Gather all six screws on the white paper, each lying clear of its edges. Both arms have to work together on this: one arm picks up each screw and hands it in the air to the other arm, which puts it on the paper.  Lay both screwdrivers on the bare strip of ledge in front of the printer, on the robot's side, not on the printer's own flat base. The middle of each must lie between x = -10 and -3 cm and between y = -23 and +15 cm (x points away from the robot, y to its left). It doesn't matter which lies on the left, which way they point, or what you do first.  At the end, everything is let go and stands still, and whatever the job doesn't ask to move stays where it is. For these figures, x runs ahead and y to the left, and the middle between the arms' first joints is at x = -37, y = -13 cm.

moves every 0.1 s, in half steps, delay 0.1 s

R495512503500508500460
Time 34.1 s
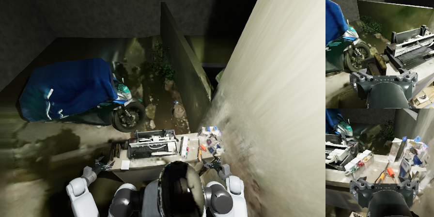C552 R599778340478560577596499528102e596736194 L399777336529557577594500465102e427749205

R490524506502518501460
R474538509503528503460e450504486
R471544513503532503471e452500486
R468534503501520504483
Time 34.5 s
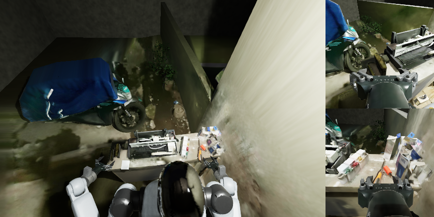C552 R598784341491559580599498513058e589738192 L399777336529557577594500465102e427749205

R474526503501518504492
R485522508502520501500e488502499
R479524509503518503500e506498500
R479524502501512502500
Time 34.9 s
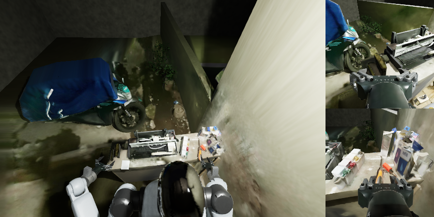C552 R595789343503558582600499497046e583739192 L399777336529557577594500465102e427749205

R485522500499510502500
R491514504499508502500e520500503
R493510504501508502500e536494504
R489514501500506500500
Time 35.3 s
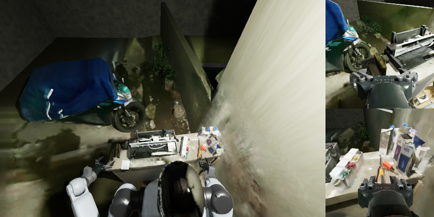C552 R593792343509557582599500489046e584739192 L399777336529557577594500465102e427749205

R490518499500506500500
R491514502500506500500e525500507
R495510503e545494509
R491504502
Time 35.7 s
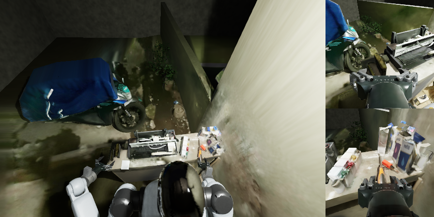C552 R592795343513557581599500485046e587739193 L399777336529557577594500465102e427749205

R496502499
hold
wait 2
R500508506
R503514513
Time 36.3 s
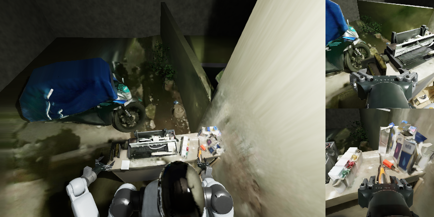C552 R592795344512557581599500485046e591738194 L399777336529557577594500465102e427749205

R505524526500498500500e548518530
R506530531e558518537
R505528528500494500500
R501518517
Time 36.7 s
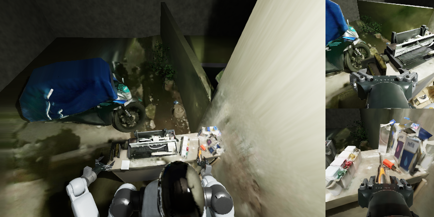C552 R593799348512557581599500486046e597741198 L399777336529557577594500465102e427749205

R504514514
R504514514
R501516511e520506516
R500514508e523502515
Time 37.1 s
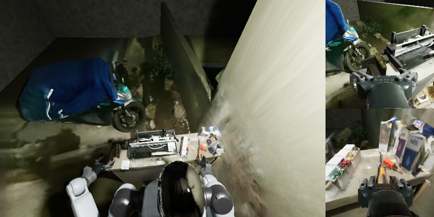C552 R593803351510557581599500487046e599743201 L399777336529557577594500465102e427749205

R500512508
R500510508
R500510506
R500512506
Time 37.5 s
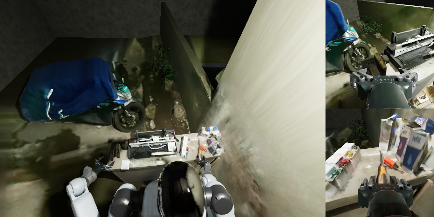C552 R593805352510557581599501487046e602744203 L399777336529557577594500465102e427749205

R501510504e514500508
R499504502501498498460e515498506
R499500502501498498460
R500502500500500500466
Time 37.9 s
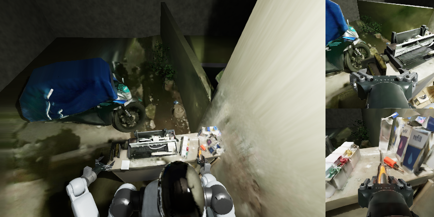C552 R594806353510557582599500488032e603744204 L399777336529557577594500465102e427749205

R498502499500500500472
R498502499500500500472
R498502499499500502472
hold
hold
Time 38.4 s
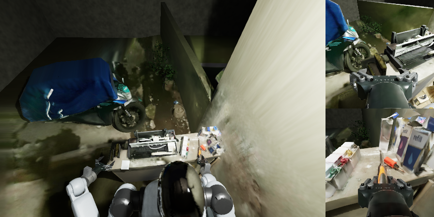C552 R593806353510557582599500488029e603744204 L399777336529557577594500465102e427749205

hold
hold
R501492498
R501484498
R497458497502498499490
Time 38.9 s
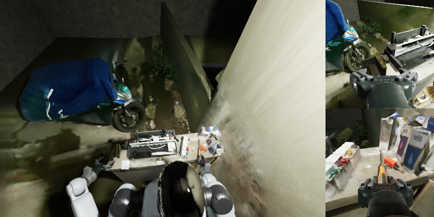C552 R593806352509558581599501488029e604744204 L399777336529557577594500465102e427749205

R494436498507498498490
R490424497509496498490
R485422494511494497490e521460479
R479430492511488497490e530454481
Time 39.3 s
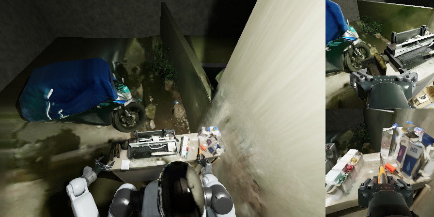C552 R592795351508554583599500490029e605740201 L399777336529557577594500465102e427749205

R472440490511484499490
R463460490509474498490
R453474489507466496490
R451486488504462493490
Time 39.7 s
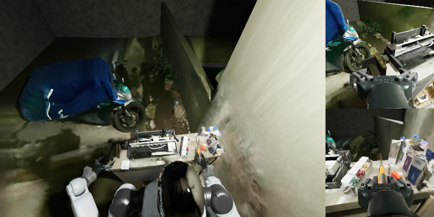C552 R584785349496549587600500505029e612730198 L399777336529557577594500465102e427749205

R449490488504460495490
R451490490505460495490
R453494489506460493490
R451494488504460493490
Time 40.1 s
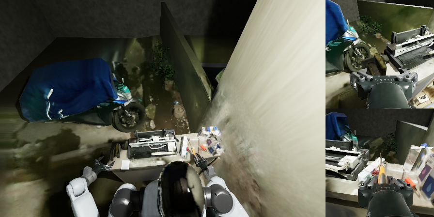C552 R573783347472546584594497533029e623722202 L399777336529557577594500465102e427749205

R449492488504460495490
R446492491505462495490
R446496491505462495490
R438500493505462495490
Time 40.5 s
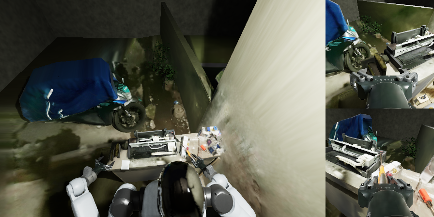C552 R562782344451546574581493558029e633718210 L399777336529557577594500465102e427749205

R435506494506464493490
R429508495506464493490e528524562
R427510494505464495490e523530565
R426508496505466495490
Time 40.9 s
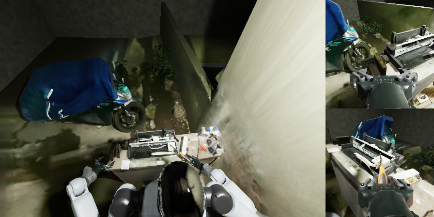C552 R549784342435546561563488577029e640720222 L399777336529557577594500465102e427749205

R428510496507466496490
R427508494507466496490
R429510495505466495490
R426510496505466495490
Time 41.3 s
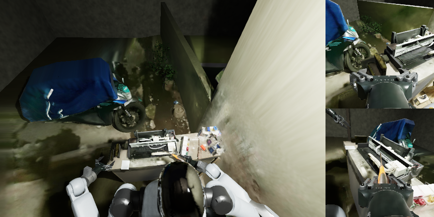C552 R534787340424546545542483589029e642728236 L399777336529557577594500465102e427749205

R427510500507468496490
R427510500505476495490
R427512500505482497490
R424512495505486497490
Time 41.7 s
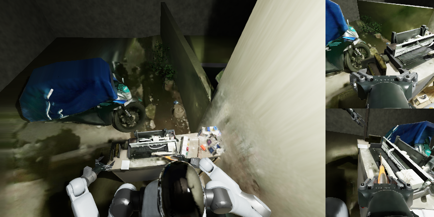C552 R522790339419549532525479595029e639738246 L399777336529557577594500465102e427749205

R426516496503490497490
R424512495503490497490
R424514495503490497490
R424514495505490497490e446552529
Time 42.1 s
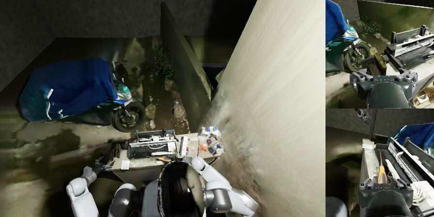C552 R506794338418551525515476596029e630750254 L399777336529557577594500465102e427749205

R426514496503490497490e446548529
R426514496502490499490
R426514498505490497490
R433520494503492497490
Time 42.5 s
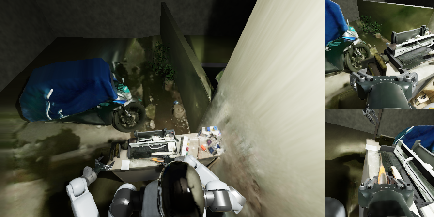C552 R491798337418553521508474596029e620759260 L399777336529557577594500465102e427749205

R437520495503492497490
R455530498
R465534499501498498490
R479528500
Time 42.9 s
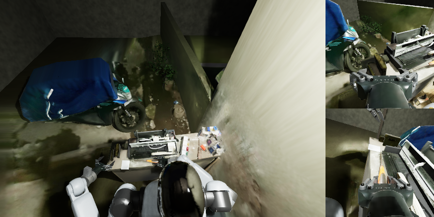C552 R481803336418554518503473596029e612764265 L399777336529557577594500465102e427749205

R485516500
R495506503502500499514
R498502501501500498512
R500502500500500500510
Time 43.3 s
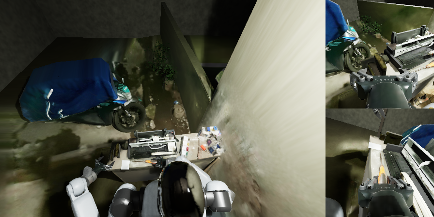C552 R478806336419555518503473596033e610766266 L399777336529557577594500465102e427749205

hold
hold
hold
hold
